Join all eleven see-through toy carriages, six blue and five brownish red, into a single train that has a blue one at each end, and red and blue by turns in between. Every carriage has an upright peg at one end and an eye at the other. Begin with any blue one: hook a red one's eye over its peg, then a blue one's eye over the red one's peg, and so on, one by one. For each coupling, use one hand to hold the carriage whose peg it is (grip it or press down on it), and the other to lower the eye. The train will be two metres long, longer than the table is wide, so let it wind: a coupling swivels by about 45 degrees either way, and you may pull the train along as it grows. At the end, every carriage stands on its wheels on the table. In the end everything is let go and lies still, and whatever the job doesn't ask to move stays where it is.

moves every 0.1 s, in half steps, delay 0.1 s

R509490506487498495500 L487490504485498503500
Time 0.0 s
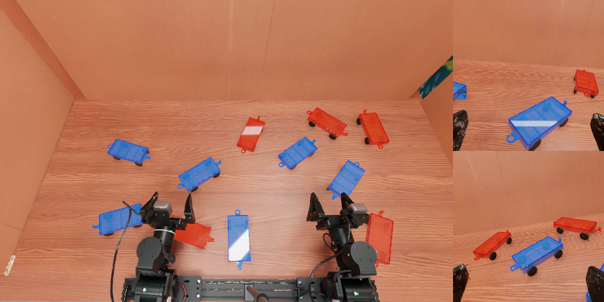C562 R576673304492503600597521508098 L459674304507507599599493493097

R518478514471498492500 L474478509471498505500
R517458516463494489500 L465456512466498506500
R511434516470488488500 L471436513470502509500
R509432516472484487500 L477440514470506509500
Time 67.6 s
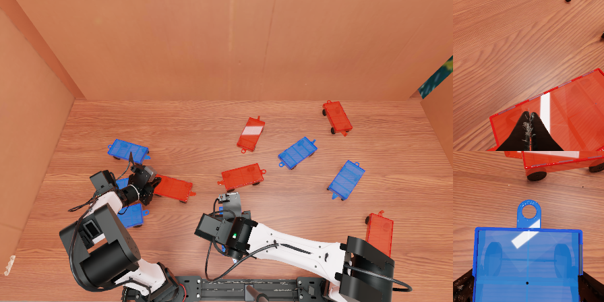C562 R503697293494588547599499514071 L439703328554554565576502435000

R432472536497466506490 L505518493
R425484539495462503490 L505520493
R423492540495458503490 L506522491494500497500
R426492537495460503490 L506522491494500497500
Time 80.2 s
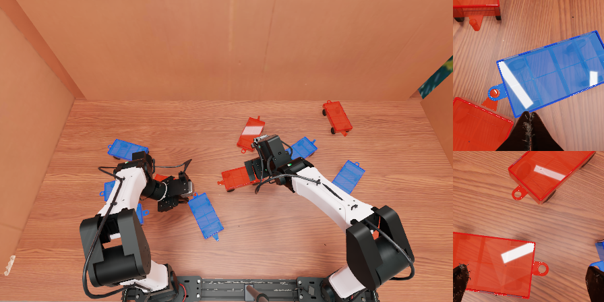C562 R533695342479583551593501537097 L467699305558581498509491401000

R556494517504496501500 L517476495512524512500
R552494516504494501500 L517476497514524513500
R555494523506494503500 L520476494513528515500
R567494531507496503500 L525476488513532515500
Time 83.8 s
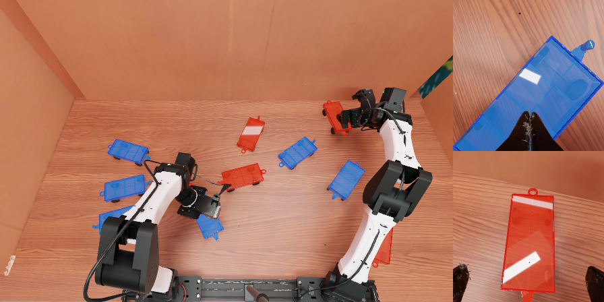C562 R621694392485573567597499523097 L482704297539591483464498407000

R495540507 L504494499
R494546499495502503500 L502496498
R495556495491502504500 L502496498
R495558495491504504500 L502496498
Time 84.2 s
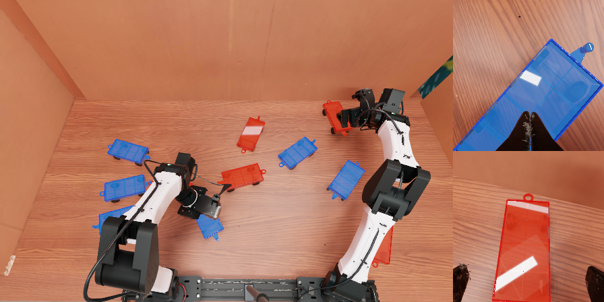C562 R622695395486571569597498522097 L482704297540590483464498407000

R494556497491504502500 L502496500
R493552497491504502500 L502496500
R493550497493504503500 L500496500
R491544496493502503500 L500496500
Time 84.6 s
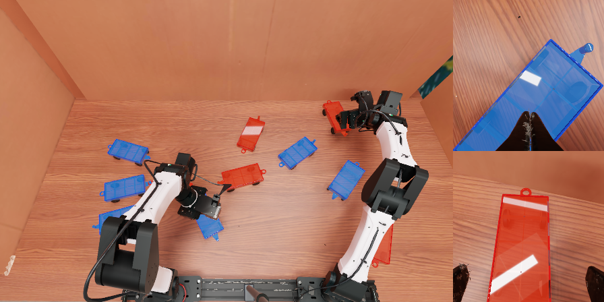C562 R623698395487571569598498521097 L482704297540590483464498407000

R489542492491502502500 L500496500
R487538491491500502500 L500496500
R487536491491500502500 L502496500
R487536491493500505500 L500496500
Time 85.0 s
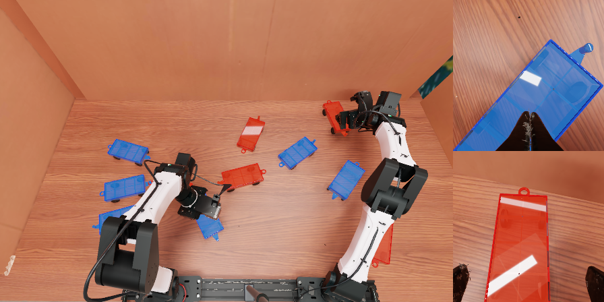C562 R623699395488571569598497520097 L483704297540590483464499407000

R487536491493500503500
R487536491493500505500
R487536491493500505500
R487534491493500503500
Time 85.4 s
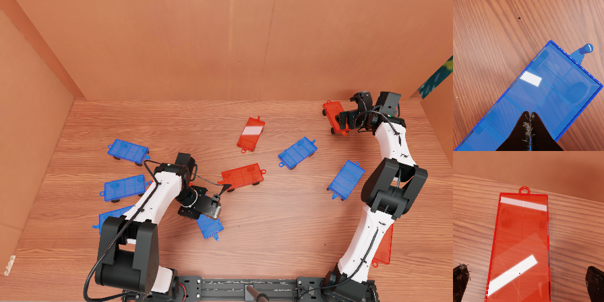C562 R623699395488571569598497520097 L483704297540590483464499407000

R487534491493500503500
R487534491493500503500
R489532494493500503500
R489532494493500503500
R491526494493500503500
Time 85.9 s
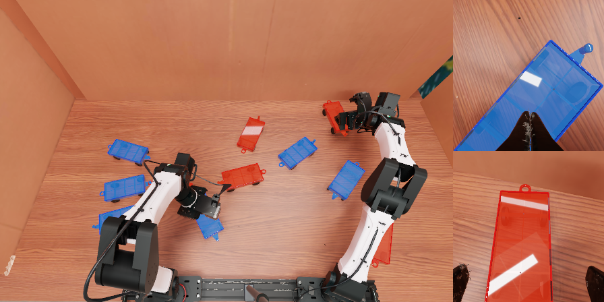C562 R622700395487571569598498520097 L483704297540590483464499407000

R491524494495500503500
R491524494
R491524494495500503500
R493522495
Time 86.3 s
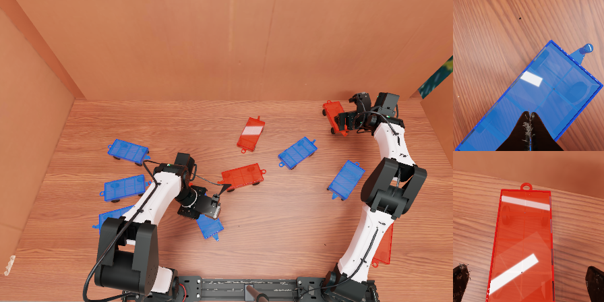C562 R622701395487572569598498520097 L483704297541590484464499407000

R493520495
R493520495
R493520495
R493520495
R493520495
R493516497
R494510499
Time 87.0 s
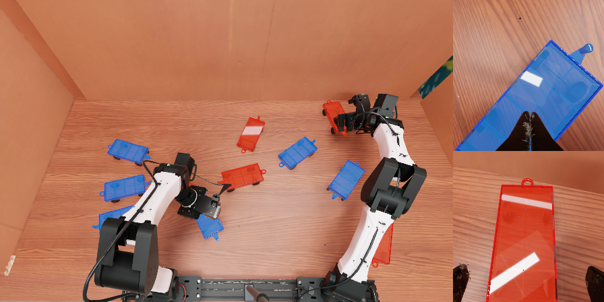C562 R622702394487572568598499520097 L483704297541590484464499407000

R496506499
R498506500
R498504500
R498504500
R500504500
R500504500
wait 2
R498504500
hold
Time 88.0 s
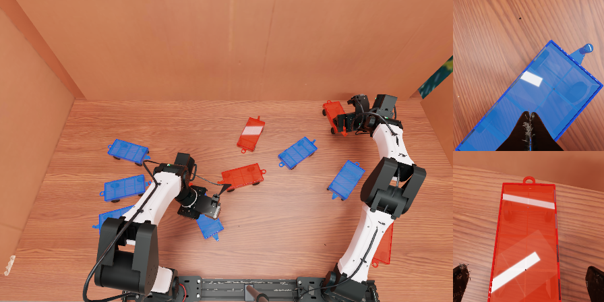C562 R621703394486573567598499520097 L483704297541590484464499407000

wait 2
R497520504
R497536504500502500500
R495546503
R496546499
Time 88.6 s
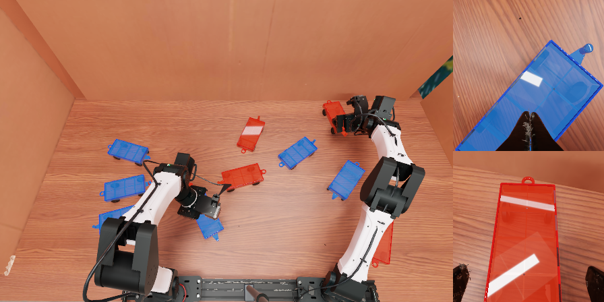C562 R621706395487572568598499520097 L483704297541590484464499407000

R500534500
R502524500
R502518502498504500500
R502518502
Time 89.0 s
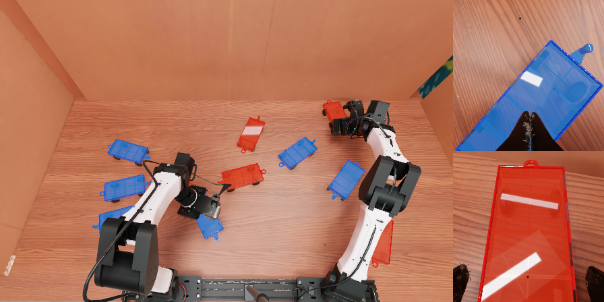C562 R621712395486572568598500520097 L483704297541590484464499407000

R502520502
R502518502
R502512500
R502508500
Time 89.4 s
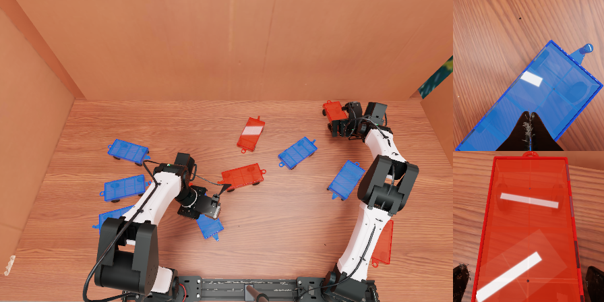C562 R620715395487573567598500519097 L483704297541590484464499407000

R502504500
hold
hold
hold
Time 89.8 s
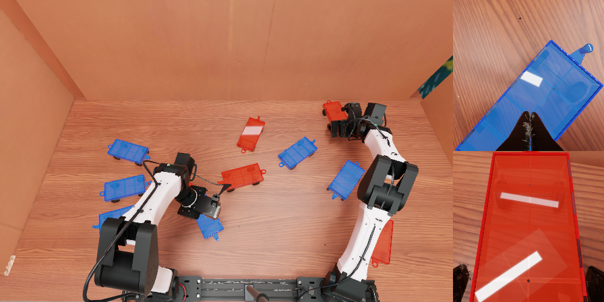C562 R620715395487573567598501519097 L483704297541590484464499407000

R502500500500502498462
R502500500500502500462
R500502498500500500481
R500500498500500500489
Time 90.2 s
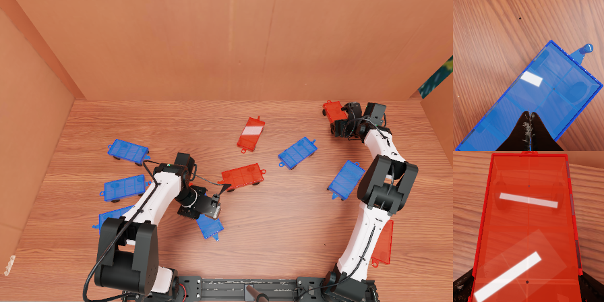C562 R620715396487573568598500519071 L483704297541590484464499407000

R500502498498500500489
R500502498498500500489
R500470498 L500504500
R499440496 L500506500
R499410496 L500510498
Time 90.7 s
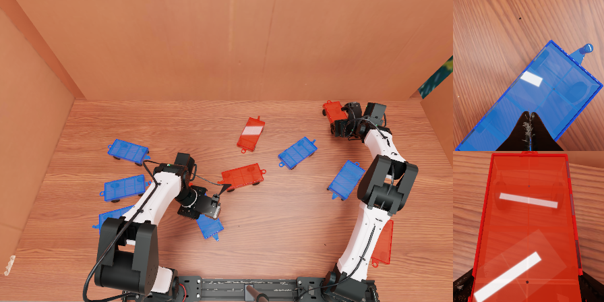C562 R620715395487573567598501518071 L483704297541590484464499407000

R502412502 L500508500
R491396492509496496490 L500506500
R479378482513492496490 L500506500
R469358470515488495490 L500506500
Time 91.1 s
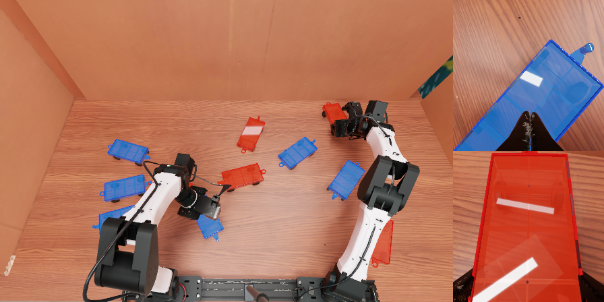C562 R619713392485577562598504518071 L483704297541590484464500407000

R475366483517488495490 L500506500
R466380473517484495490 L500504500
R454402455513480496490 L500504500
R447414445511478498490 L500504500
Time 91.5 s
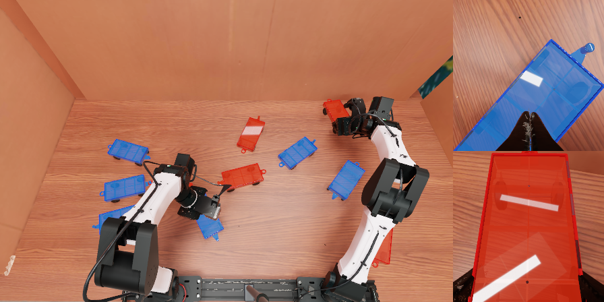C562 R615703387484576563598503522071 L483705297541590484464500407000

R443414446517476497490 L500504500
R439416446519474497490 L500506500
R436426439516472499490 L500506500
R453434460516478499490 L500506498
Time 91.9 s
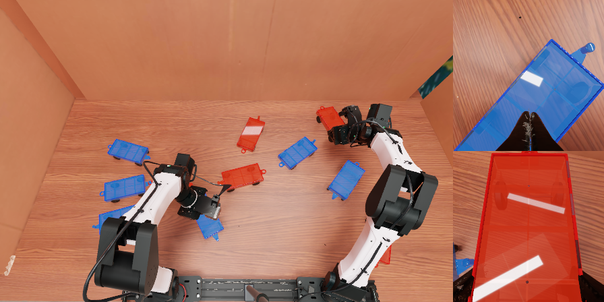C562 R607700376478577560595503530071 L483705297541590484464500407000

R453438460516478499490 L500506498
R448440451516478499490 L500504498
R438440439515474499490 L500504500
R452436462516478499490 L500504500
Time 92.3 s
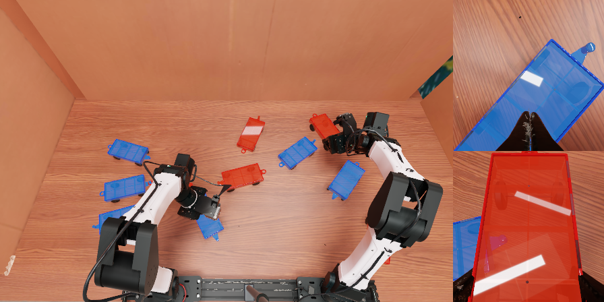C562 R598700365472577558592504539071 L483705297541590484464500407000

R454436463519478497490 L500504498
R450444452516478499490 L500506500
R439448437514474501490 L500506500
R453446460516478499490 L500506498
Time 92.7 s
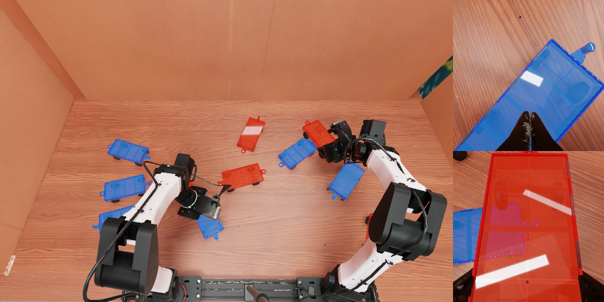C562 R591698357467576556588504547071 L483705297541590484464500407000

R453446460518478499490 L500506498
R448452451516478501490 L500506498
R439454437514474501490 L500504498
R453450458516480501490 L500504498
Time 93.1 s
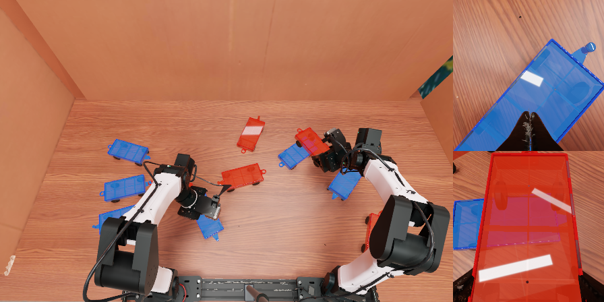C562 R585697349463576554585503553071 L483705297541590484464500407000

R453452457516480501490 L500506498
R449458448514478503490 L500506498
R437462435514474503490 L500506498
R451460456514480503490 L500504498
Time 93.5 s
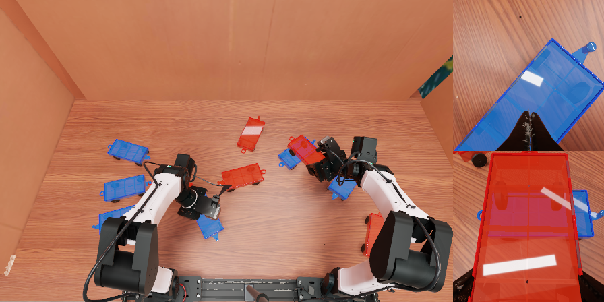C562 R577696339458575551579503561071 L483705297541590484464500407000

R452460454514480503490 L500506498
R449464446511478504490 L500506498
R438466431511474504490 L500506498
R452466452511480504490 L500504498
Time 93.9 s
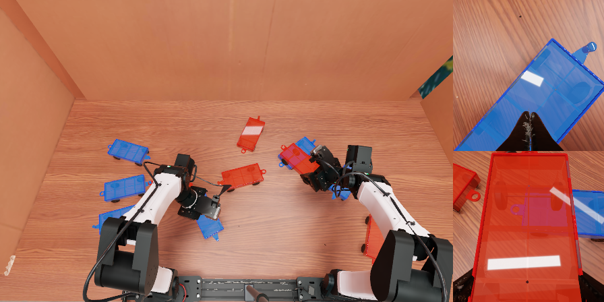C562 R571696332454574549574502567071 L483705297541590484464500407000

R452466452511480504490 L500506498
R449470446511480504490 L500506498
R438472431509476504490 L500506498
R454470451509480504490 L500504498
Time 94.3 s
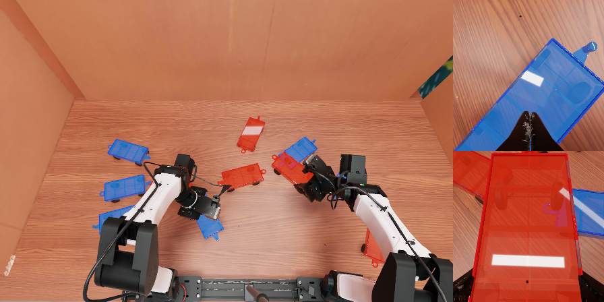C562 R562695322449573545567502574071 L483705297541590484464500407000

R454472451509482504490 L500504498
R452474444509480506490 L500504500
R440476430509478506490
R456474451509484506490
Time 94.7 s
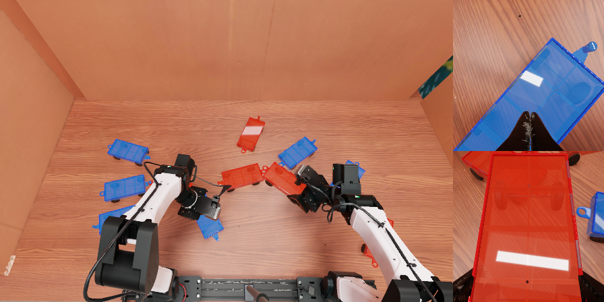C562 R555694313445573541560501580071 L483706297541590484464500407000

R457476449507484505490
R452480442505484507490 L500504500
R442482430505480507490
R461482450505486505490
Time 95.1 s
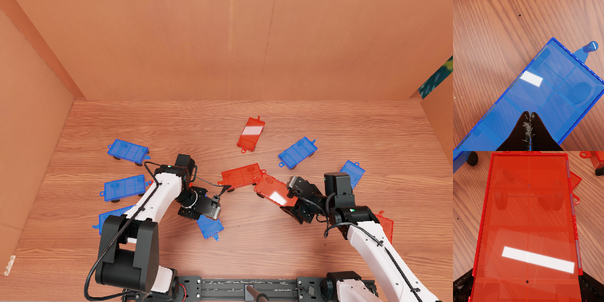C562 R547693304440571536551500586071 L483706297541590484464500407000

R463482450503488505490
R458484443503488505490
R448486431503484505490 L500502498
R466486453503492505490
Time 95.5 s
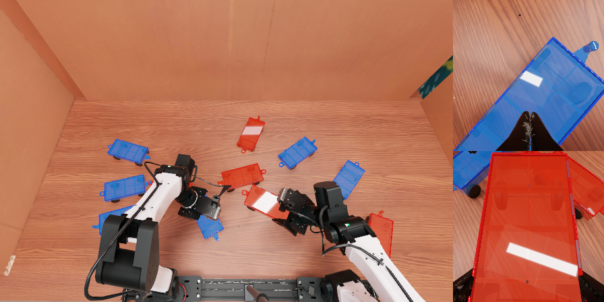C562 R539692294435570531542499591071 L483706297541590484464499407000

R468490453502492502490 L500502500
R463490446502492502490
R453488436502488502490 L500502500
R469488458501494504490
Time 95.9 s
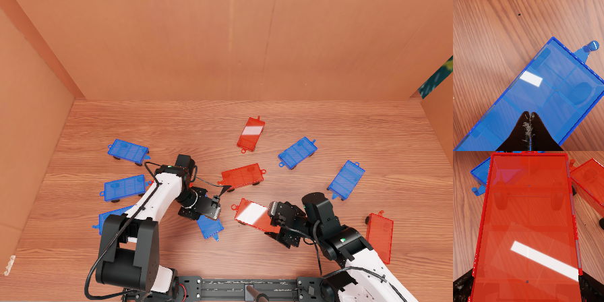C562 R532692286433570525535499594071 L483706297541590484464499407000

R473504462501496504490
R467520457503494505490 L500502500
R461528448504492503490
R471534458502496502490 L500502498
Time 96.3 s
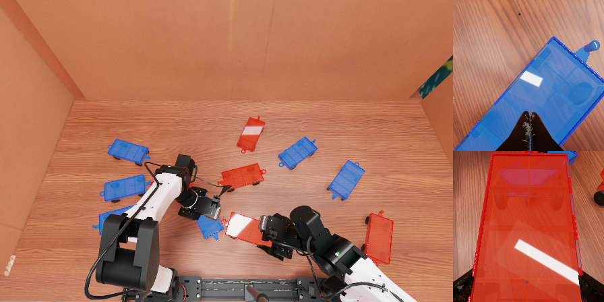C562 R524696275430569519525499597071 L483707297541590484464499407000

R481534474502500502490 L500502500
R489534484
R490530486500502500490
R492524490
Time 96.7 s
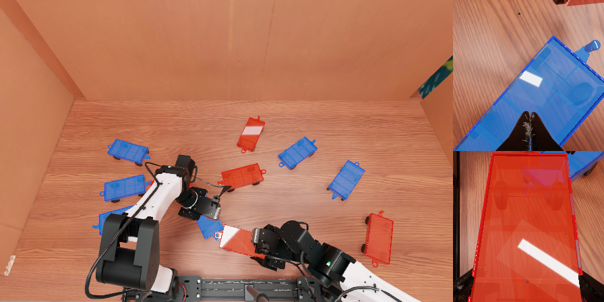C562 R521702271429569517523499597071 L483707297541590483464499407000

R493516495 L500500500
R496506497502502502490
R500504502502504502490 L500502500
R501502506504506503490
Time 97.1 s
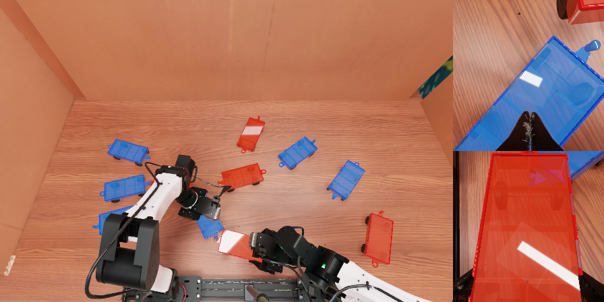C562 R520706269430570517523500597071 L483707297541590484464499407000

R503506507504508503490
R504508509504508503490
R504508509504510503490
R503502507504508503490
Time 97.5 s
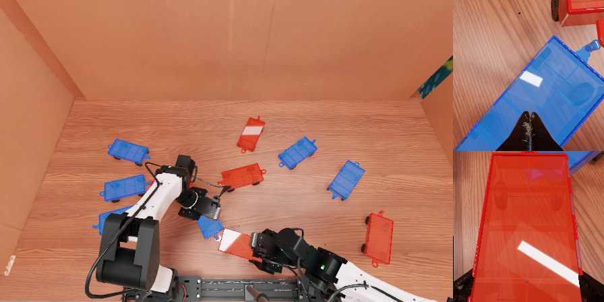C562 R521709270431569519526499597071 L483707297541590484464499407000

R501496506504506503490
R499492506
R499490506
R499490504
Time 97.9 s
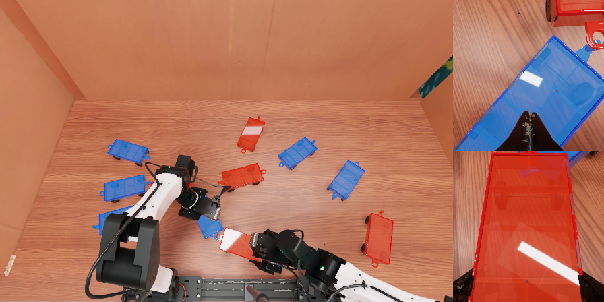C562 R521710270431570521528499596071 L483707297541590484464499407000

R497490506
R497488506
R497490506
R497488506
R497488504
R497488504
R497488506
R497488506
R496494501502498502490 L500504500
R492498499 L500504500
R491500496502496502490 L500506498
R492496499
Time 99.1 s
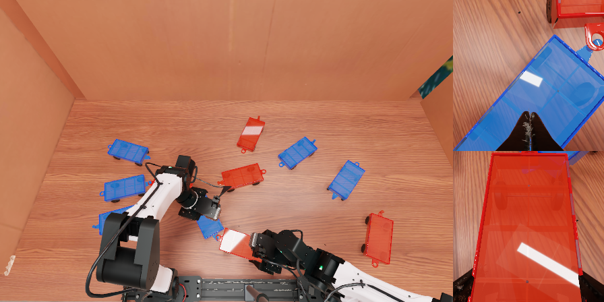C562 R521711270432570520527499596071 L483708297541590484464499407000

R496494501
R496490501
R496488501
R496488501
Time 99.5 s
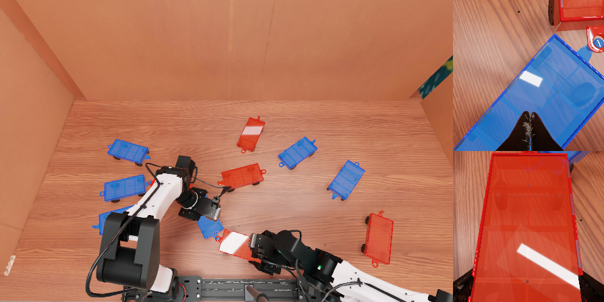C562 R521712269432571519527500596071 L483708297541590484464499407000

R495488503
R495488503
R495488503
R495488503
R496488501
R496488501
R496490501
R498492502
R498492502
R498492502
R498492502
R498492502
R498492502
R498492502
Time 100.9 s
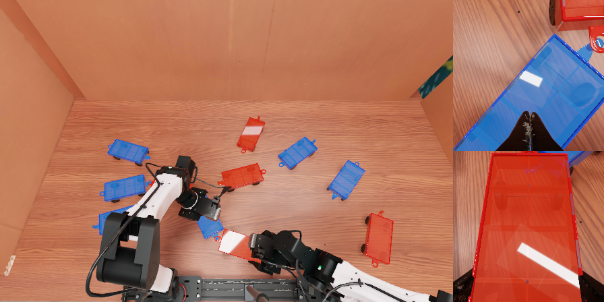C562 R521711269431570520527499596071 L483708297541590484464499407000

R498494502
hold
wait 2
R500500498 L489516496499502508500
R503502496498500498490 L477530492497502516500
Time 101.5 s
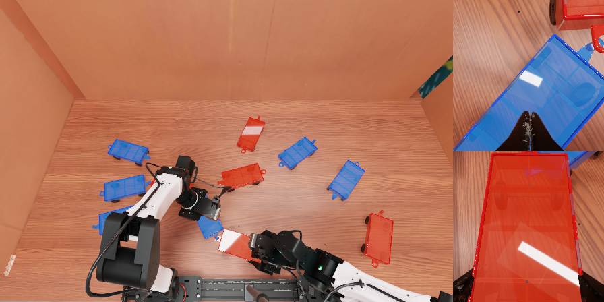C562 R520711269431569520527499596071 L483708297541590484464499407000

R507518493495500493490 L477528492497502516500
R510530490492500488490 L479526492495502513500
R510530492492500488490 L479526492495502513500
R505520497495500493490 L479526492495502513500
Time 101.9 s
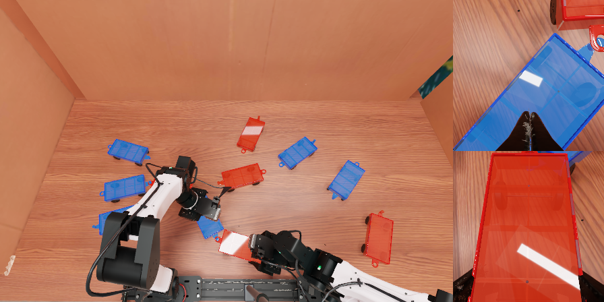C562 R521713269433572518526500596071 L483709297541590484464499407000

R497512504 L479526492495502513500
R498508502 L479526492495502513500
R498504502500500500490 L479526492495502513500
R498498502 L479526492495502513500
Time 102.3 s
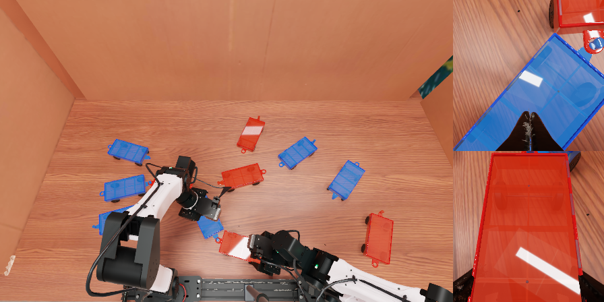C562 R521714269434573518526501596071 L483709297541590484464499407000

L479526492495502513500
L485520493496502511500
L489514494499502508500
L491510496499500506500
L494506497499500504500
L496502499500500502500
L500498500
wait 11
L497500504
hold
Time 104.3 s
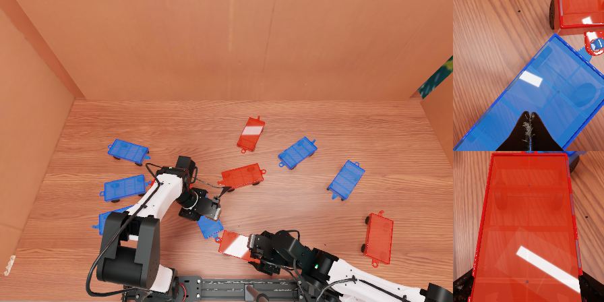C562 R521714269433572518526500596071 L483709297541590484464499407000

R500502500500500500528 L486514499500502508500
R500502500500500500528 L474528495497502516500
R500502500500500500517 L475528493497502514500
L477526494497502514500
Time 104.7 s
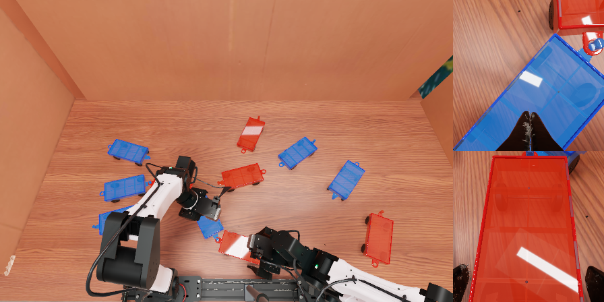C562 R521714269433572518526500596097 L483709297541590484464499407000

R493470505 L483500495498502510500
R488442510502500502500 L490474498499502506500
R477404516508500512500 L495448503502502502500
R465374524513500519500 L508424514507500493500
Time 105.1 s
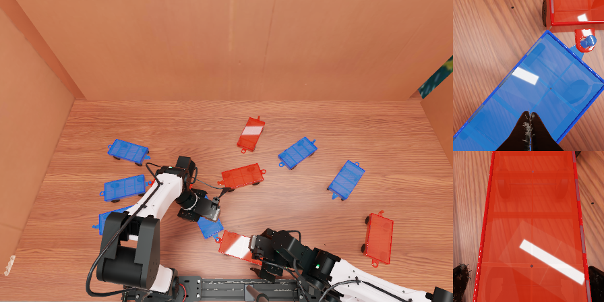C562 R523713268437576516526502596097 L481708295538590480464495407000

R487378524510506514500 L528426501514494492500
R505386527506512509500 L545436480513490494500
R503414525506510509500 L541454475507490495500
R520446536505520507500 L543476457501484496500
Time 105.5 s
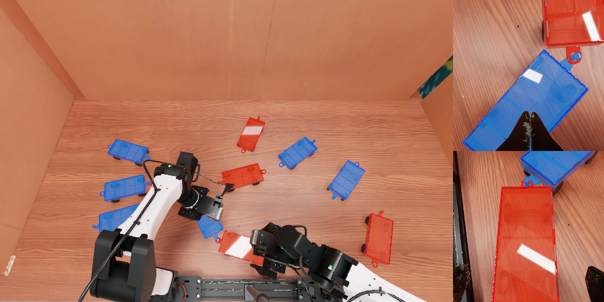C562 R522697270435573520529500596097 L486697294538592487465502406000

R543476541500528500500 L548494442496482497500
R549482542500530498500 L550496438496482497500
R551484544500532500500 L552492443498478500500
R554488547500536498500 L552494439498474502500
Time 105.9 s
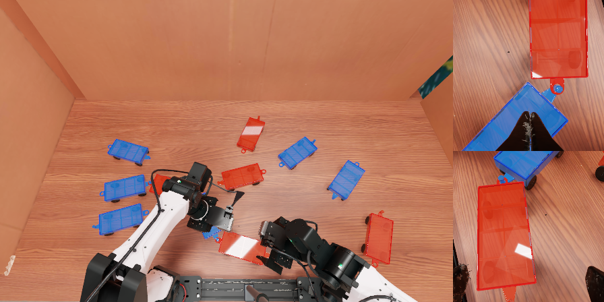C562 R531697275440575528543501590097 L494696285538592489469501405000

R551488544500534498500 L545496443496474501500
R556488547500536498500 L536514452496474501500
R565486553500540498500 L530534459495474503500
R551484544502532498500 L519534467495480503500
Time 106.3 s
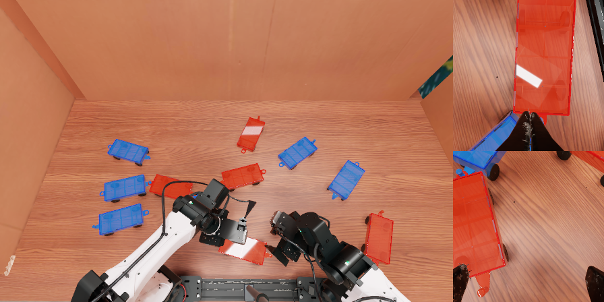C562 R539698281448577536559502581097 L501697277539592492476502403000

R550480546502530498500 L510530480494488497500
R557478552502534498500 L510526492498496489500
R548474546502530498500 L510520492498502489500
R550474548502528498500 L506510489495504493500
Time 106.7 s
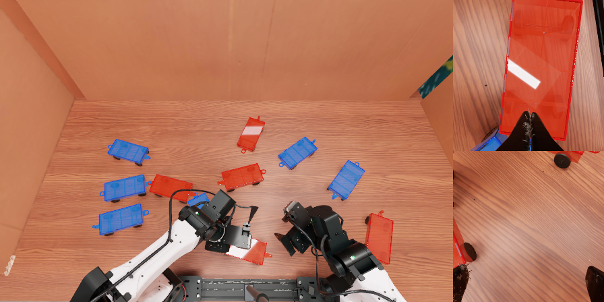C562 R549698288457579544574502567097 L503703275540592494481501402000

R559474554502534498500 L506502491495504493500
R550476548502528498500 L504502491495502493500
R549474550504528499500 L506500491495504495500
R558472558505534497500 L504500491495504495500
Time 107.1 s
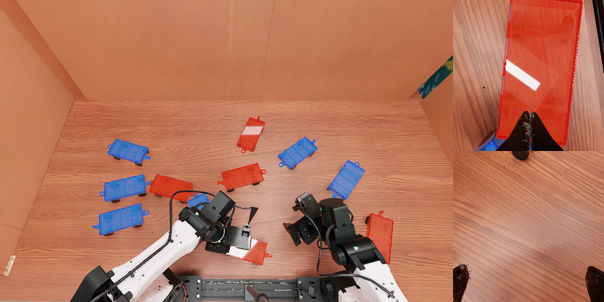C562 R559699294467581548585504552097 L504704275540591493481501402000

R551470552507530497500 L505500493497504495500
R555470553505532497500 L505498493497504495500
R564472559503538496500 L505498493497504495500
R557470556505534497500 L503498493497502495500
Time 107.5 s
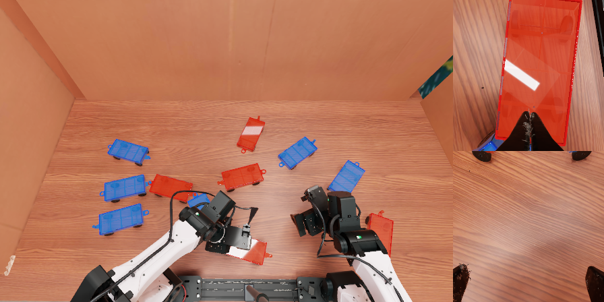C562 R566699300475583550592504539097 L504704274540591493481501402000

R561472554505536497500 L503498493497502495500
R568474558504540499500 L503498493497502495500
R559474554504534499500 L503498493497502495500
R563474555502538498500 L503498493497502495500
